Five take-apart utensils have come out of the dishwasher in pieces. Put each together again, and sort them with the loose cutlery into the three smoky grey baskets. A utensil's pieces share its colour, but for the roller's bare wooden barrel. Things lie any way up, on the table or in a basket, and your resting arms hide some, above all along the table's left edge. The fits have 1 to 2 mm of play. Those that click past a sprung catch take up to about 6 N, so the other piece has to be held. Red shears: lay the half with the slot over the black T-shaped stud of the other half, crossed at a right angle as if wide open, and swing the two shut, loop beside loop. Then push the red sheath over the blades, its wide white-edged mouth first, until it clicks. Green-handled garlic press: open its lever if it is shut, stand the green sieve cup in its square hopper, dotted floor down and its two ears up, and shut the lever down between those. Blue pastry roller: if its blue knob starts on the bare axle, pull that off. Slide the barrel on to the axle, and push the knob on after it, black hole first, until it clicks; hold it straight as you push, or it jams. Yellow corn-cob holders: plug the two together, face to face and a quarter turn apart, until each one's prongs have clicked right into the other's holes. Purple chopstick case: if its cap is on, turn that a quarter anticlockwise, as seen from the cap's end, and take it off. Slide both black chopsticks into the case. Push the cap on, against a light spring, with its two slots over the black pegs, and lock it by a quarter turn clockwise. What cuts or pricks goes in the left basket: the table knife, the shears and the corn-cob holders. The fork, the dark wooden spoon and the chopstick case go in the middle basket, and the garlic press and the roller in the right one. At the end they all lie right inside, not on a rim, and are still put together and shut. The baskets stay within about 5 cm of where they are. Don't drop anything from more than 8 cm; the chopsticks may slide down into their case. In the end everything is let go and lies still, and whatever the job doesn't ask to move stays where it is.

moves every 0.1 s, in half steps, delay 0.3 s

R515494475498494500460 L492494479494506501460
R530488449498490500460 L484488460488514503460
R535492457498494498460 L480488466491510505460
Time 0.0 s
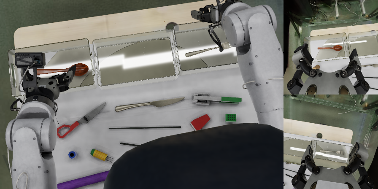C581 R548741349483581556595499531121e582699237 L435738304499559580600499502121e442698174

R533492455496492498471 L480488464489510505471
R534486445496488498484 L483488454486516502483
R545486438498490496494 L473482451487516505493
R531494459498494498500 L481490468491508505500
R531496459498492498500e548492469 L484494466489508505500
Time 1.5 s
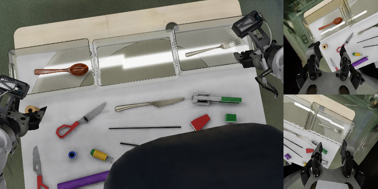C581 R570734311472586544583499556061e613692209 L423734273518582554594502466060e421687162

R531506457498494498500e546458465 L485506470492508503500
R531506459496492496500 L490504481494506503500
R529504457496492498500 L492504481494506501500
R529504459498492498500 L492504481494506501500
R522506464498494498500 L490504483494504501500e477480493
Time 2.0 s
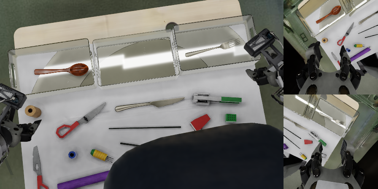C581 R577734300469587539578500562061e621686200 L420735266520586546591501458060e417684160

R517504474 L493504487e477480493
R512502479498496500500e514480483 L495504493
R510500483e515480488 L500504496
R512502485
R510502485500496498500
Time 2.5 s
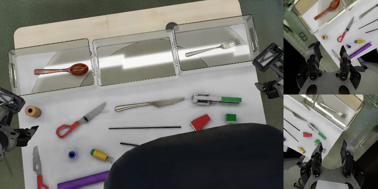C581 R581735292468587537575500566061e624681193 L418735262521588542589500455060e414681159

R507502487
R507500487
R507500487498498500500 Le490492499
R505500492 Le490492499
R504500498
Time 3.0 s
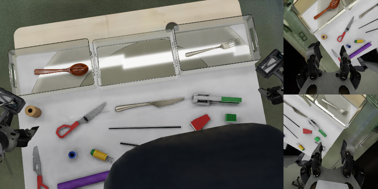C581 R584735288468588535573499568061e625679190 L419736262521588542590500456060e413680158

hold
hold
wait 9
R489500513500490496468
R477500528499480490468
R467496543500470486480
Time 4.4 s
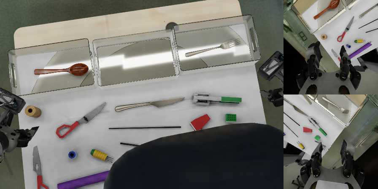C581 R584735288468588534572500569055e627678194 L419736262521588542590500455060e412680158

R462492550500466484500
R462494554500466484500
R462496554500464484500e503488607
R460500556498464486500e491494602
R464504556498466486500
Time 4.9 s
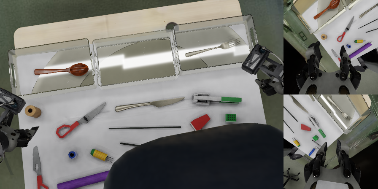C581 R577736295471593525553494584030e628678209 L419736262521588542590500455060e412680158

R460510558499466488500
R454518555499464490500e459508586
R452530551497468492500e459500582
R460538550497468492500
R468528535498478496500
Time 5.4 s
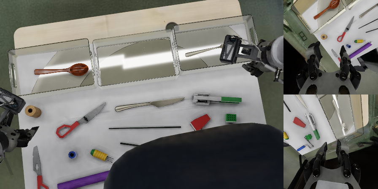C581 R567741308478597511519493598030e621680232 L419736262521588542590500455060e412680158

R469534529498482498500
R470550533496478496500e462494552
R465556530494478495500e472464571
R476548532497478494500
R487540531499482494500
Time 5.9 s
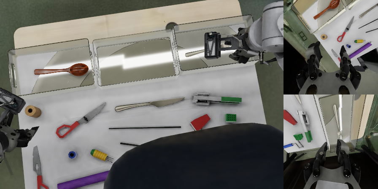C581 R561751316480598505499495600030e612679245 L419736262521588542590500455060e412680158

R489532525499486494500
R488526519498488496500
R490518515500490496500
R493514511500492496500
R489512509498494498500
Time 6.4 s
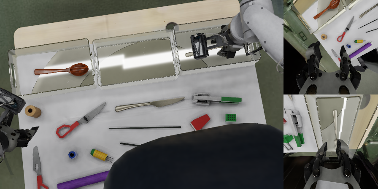C581 R556762321483599499485498599030e606672258 L419736262521588542590500455060e412680158

R491512509500494498500
R493510511500494498500
R493510507e482480522
R493508509500494500500
R495506510500494498500
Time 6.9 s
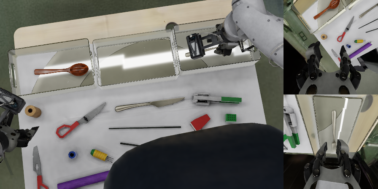C581 R555766323485599497479500598030e600669264 L419736262521588542590500455060e412680158

R495504506
R494500503e495490508
R498498502e499490506
R500498504
R498498504
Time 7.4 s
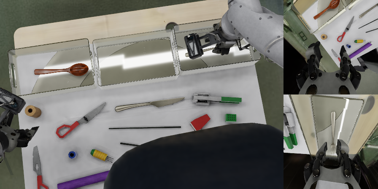C581 R554768324486599496477501597030e597668266 L419736262521588542590500455060e412680158

R498498504
R496498502
R496498502
R496498502
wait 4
R496518504502498500500
R494534503
R494536497
R496532496e473498511
R498526498e475494511
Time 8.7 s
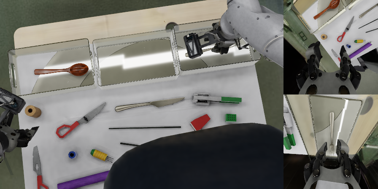C581 R554770325486599498476499597030e595667267 L419736262521588542590500455060e412680158

R504520502
R500516504
R498514500
R500516496
R498516496
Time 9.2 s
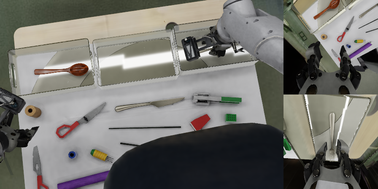C581 R553776325486599497476499597030e590668269 L419736262521588542590500455060e412680158

R498516496e481496508
R498514496e483492508
R506504503500496498471
R502498504500498500471
R500498502500500500484
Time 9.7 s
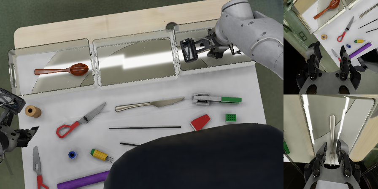C581 R553780324486599497476500597030e587669269 L419736262521588542590500455060e412680158

R500500500500500500494
R500500500500500500494
R500500500500500500494
hold
hold
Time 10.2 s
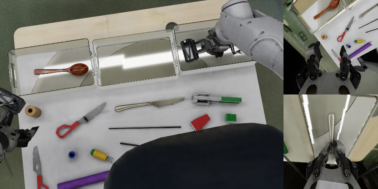C581 R553780325485599497476500597008e588666270 L419736262521588542590500455060e412680158

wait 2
R500468500
R500438500
R499412506
R501406506
R501422506
R501438506e525450509
R502468502e509466509
R506488505
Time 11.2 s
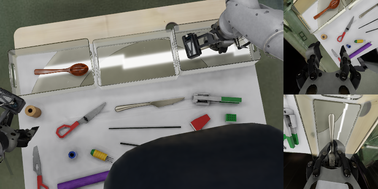C581 R552762324486599497476500597008e597659271 L419736262521588542590500455060e412680158

R504500500
hold
hold
R474488497502502502494 L501498510498506504472
R447476492506502503494 L504498519497512508472
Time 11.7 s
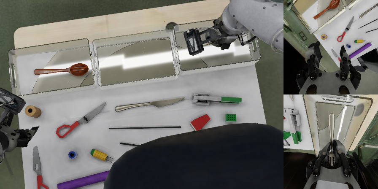C581 R552758325485599497476500597008e599654271 L419736262521588542590500455060e412680159

R449476492506500505494 L504496519499510506483
R445478492503502506494 L504500517497510506500
R441478492506504505494 L502500518497510508500
R427472490508502505494e483486510 L504498523497512508500e468488533
R449480492e487486509 L502498514499508506500e472484521
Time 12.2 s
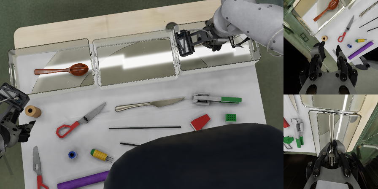C581 R542754323483599501479495598008e599652272 L420735266520590539586503448033e408679164

R452488493504500504494 L502498516499508506500
R441492490506504505494 L506500521497512508500
R423490484505502507494 L505498527497514508500
R447494486 L502498516497510506500e475484527
R449502488502502504494 L502500516497510506500e473480529
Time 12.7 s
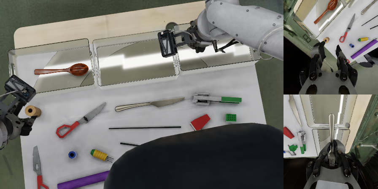C581 R529750322480598507482490598008e596651274 L421735270518592535581507442033e403677170

R437506489506504505494 L502502520497512508500
R422506481505502507494 L505500525497514508500
R449504484 L502498516497508506500
R451510487502502504494 L502500518497508506500e483486530
R439516489506504505494 L504502523497512506500e480482538
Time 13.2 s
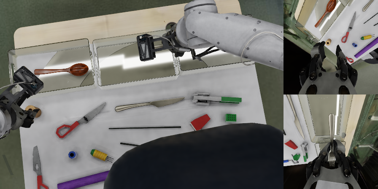C581 R513750319475596511485485598008e588654275 L422735275516594531573509433033e398675179

R424518482506502505494 L503502526497514508500
R449512484e470528495 L504500517498510504500
R459526490502502504494e471534491 L506502521497512506500
R455546491501504506494 L507506527495516508500e491490547
R459542486 L507502527497512506500e487484543
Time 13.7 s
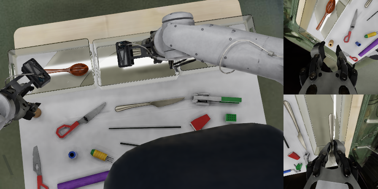C581 R500752317473595516488480597008e581658275 L423736279514595527567511426033e396674187

R479552488 L503504528497514508500
R494566497 L507512533495520510500
R501552494 L507508525497514506500e495488542
R499548492 L507508527497514506500e493480546
R496558496 L503516532493520509500
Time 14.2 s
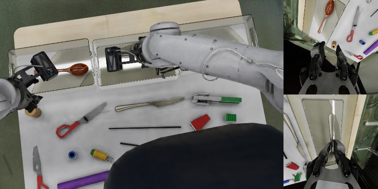C581 R494764317470594518490479597008e573665273 L424738285511597521554512417033e396673197

R501560492 L510524541493522509500
R499544492 L512530541493520507500e517496564
R496520496500500500514 L510538539493520507500e517490564
R498508496500500500512 L506542541493524509500
R498502498500500500509 L512548540493524507500
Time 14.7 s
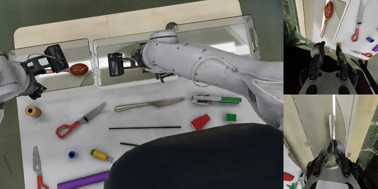C581 R494776316471594517490479597009e567671269 L426744294508599513538509408033e400673212

R498502496 L512552538493522507500
R498474496 L510554535491520507500e524466577
R500448496 L505550533491518507500
R497454506 L495526524497510508500
R499460508e524492505 L496516516497508506500
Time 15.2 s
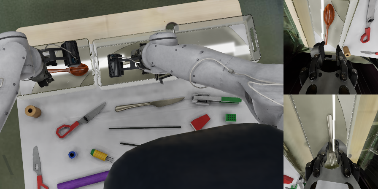C581 R494776315472594517490480597019e567671269 L429757302505600506519505402033e406672225

R502462502e524494505 L502518514498508504500e518480534
R498460500 L500518514498508504500
R500468500 L499514512498506504500
R500476502 L501510508
R500480502 L503508506498506502500
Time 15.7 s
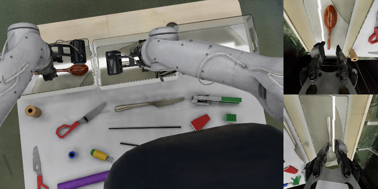C581 R494764315471594517490479597019e573667272 L429763307502600503511502401033e411666237

R500482502 L501508506498506502500e512478523
R500482504 L497506508e512480523
R500484502 L497506510500504504500
R500484502 L501508508
R500484502 L503508506500504502500
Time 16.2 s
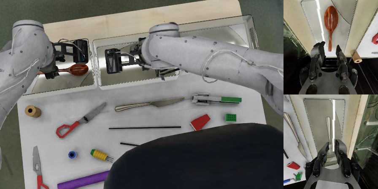C581 R494760315471594517490479597019e575665273 L429766308501600501508501400033e415664241

R500488502 L502504504e510486517
R500494502 Le506484515
L496498504
hold
hold
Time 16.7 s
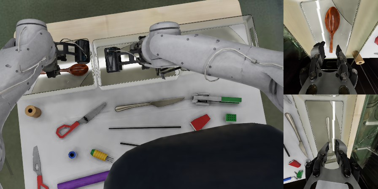C581 R494757315471594517490479597019e576664273 L430767309500600501506501400033e417662244

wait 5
L498518498500502498500
L496534496498504498500
L495536491
L497530492
L498526496
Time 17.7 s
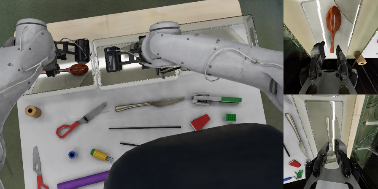C581 R494757315471594517490479597019e576664273 L429770309501600501504501400033e419663245

L498524496e521502510
L498520496e519500510
L492512497
L496510500
L500514498
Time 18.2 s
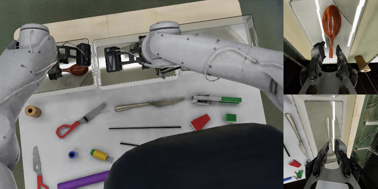C581 R494757315471594517490479597019e576664273 L430777308501600500504500400033e426665247

L500518496
L498514496
L498506496500500502467
L498502498500500502467
L502502498500500500481
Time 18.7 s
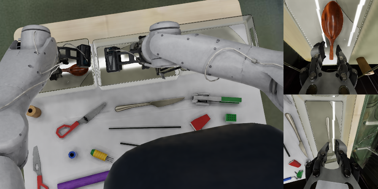C581 R494757315471594517490479597019e576664273 L429779309500600500504500400026e430667248

L500502498500500500483
L500502496500500500483
L500502496500500500483
hold
hold
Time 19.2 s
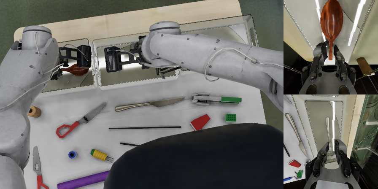C581 R494757315471594517490479597019e576664273 L429780309500600501504501400018e429667248

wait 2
L500470498
L500438498
L499412506
L503406506
L503422506
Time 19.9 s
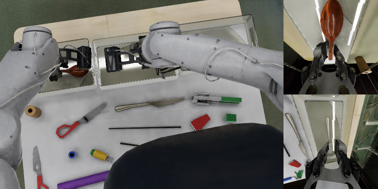C581 R494757315471594517490479597019e576664273 L429772307499600500504500400017e422662247

L503438506e472450503
L502468504e489466507
L494488503
hold
hold
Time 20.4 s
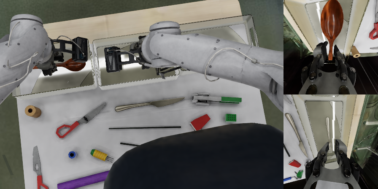C581 R494757315471594517490479597019e577664273 L430758308500600501504501400017e411653245

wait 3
R529492495 L525486509506500499490
R555484490 L553472516511502495490
R551488495 L549476513509502495490
R551488493 L545478515508502497490
R560484486 L555478516512502497490e501482508
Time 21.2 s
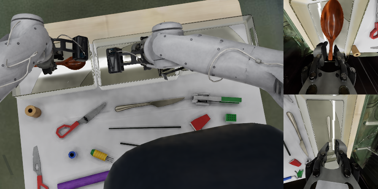C581 R498755314471594517490479597019e581663273 L434755309501600504503504400017e411651246

R574484488 L572472520515502494490e503480510
R547492495 L544482507506504497490
R547490493 L543490509508502497490
R558484488 L557492516512502497490
R574484488e568490471 L577490516513504495490
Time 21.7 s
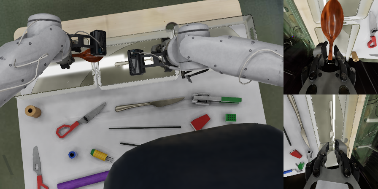C581 R512752312471594517491479597019e596659271 L447750313504599514503513401017e411648247

R545492493e543498478 L547494509508502497490
R543492491 L548502507508502497490
R556486484 L559506514512502497490
R574482488 L579508515515504496490
R547490493 L548504507508504497490
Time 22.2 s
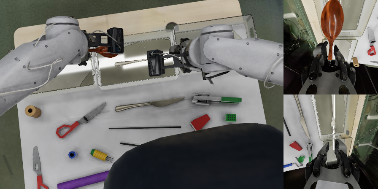C581 R523748309471594517490479597019e607657266 L458748317506597524504524403017e414649249

R543494497 L546510505506504497490
R549492495 L559516516512502497490
R567492497 L577522514513502495490e540538504
R542496499 L546514505506502497490e522528500
R536500502 L532530503504500496490
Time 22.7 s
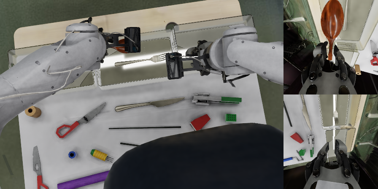C581 R537745308471594517490479597019e617653261 L473750321509593535502535406017e420653250

R538502502 L533548512508500497490
R538504504 L532544501
R518502502 L513552495
R504502498 L502564502
L500550496
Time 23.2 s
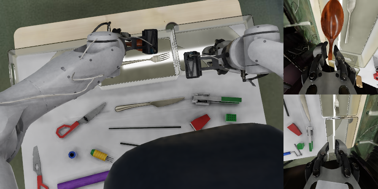C581 R547744308471594517490479597019e623651256 L484759324512591540502540409017e429661251

L500546496
L502556500
L501556494
L501540494
L500518500502500500514
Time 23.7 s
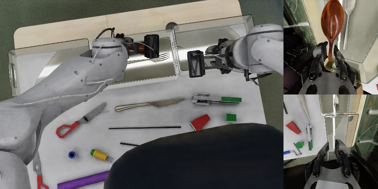C581 R548744308471594517490479597019e623651255 L484771324513591541502541409017e435666250

L500508498500500500513
L502502498500500500510
hold
L504502498
L502502498
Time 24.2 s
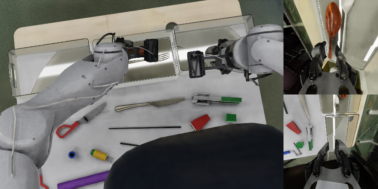C581 R548745308471594517490479597019e623651255 L483776324512590541502541409028e438669249

L502502498
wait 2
L502472498
L502440498
L501440506
L502440504e464484498
L502434500e462482498
L504424504
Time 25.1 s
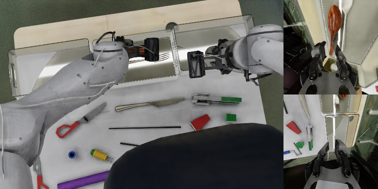C581 R548745308471594517490479597019e623651255 L483767323512591541502541409028e433665250

L504446504498500500500
L508454485494500501500
L512450461488498501500
L516446462488498501500
L517466454488496501500
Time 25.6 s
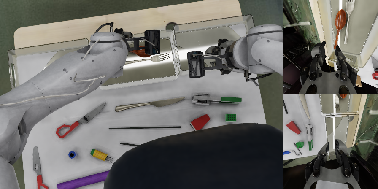C581 R548745308471594517490479597019e623651255 L484754322510592538503538408028e426660250

L523484438486496502500
L524494430484496502500
L517496454490498501500e499516492
L517502454488498501500e503522490
L519508440484494502500
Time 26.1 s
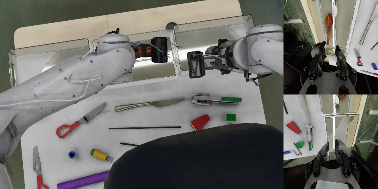C581 R548745308471594517490479597019e623651255 L488747306507596526506525403028e424659250

L526510428481496504500
L519506452488498503500
L519514454490498501500
L518522442486496502500
L524526428484496502500
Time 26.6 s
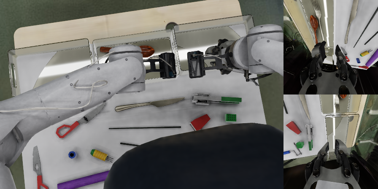C581 R548745308471594517490479597019e623651255 L492749293503599514509513401028e426663249

L517516454490498503500
L511532471492500501500
L508544483e520508502
L502548480494498503500e520508502
L502538486496500504500
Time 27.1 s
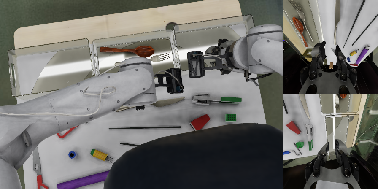C581 R548745308471594517490479597019e623651255 L496754282502600505512505401028e428666248

L503526492
L501522494498500500500
L500520498
L500518498
L500516498
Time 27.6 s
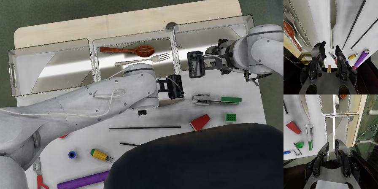C581 R548745308471594517490479597019e623651255 L497763279501600502513502401028e432668248

L502516498498500502500
L500516498
L502514498
L500510498
L500504498
